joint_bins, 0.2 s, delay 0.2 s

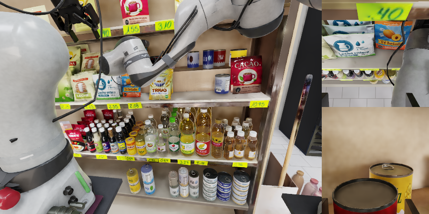R joints 11 68 66 -90 -143 72 114, 631 180 170, 94 -34 -7, -34 -94 0, 88. L joints 5 -64 6 -162 1 125 7, 345 362 288, 46 -1 -89, 0 -100 1, 88. Camera -195 -13 242, 90 21 -38, 18 -98 -10

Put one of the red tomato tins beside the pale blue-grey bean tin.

129 128 128 129 128 128 128 140 128 128 128 128 128 128 128 255
